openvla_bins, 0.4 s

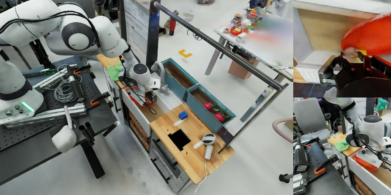R 24 13 1213, 17 47 87, -66 -60 45, 61. Camera 927, 1 -60 -80

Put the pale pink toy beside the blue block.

117 119 108 128 128 128 60
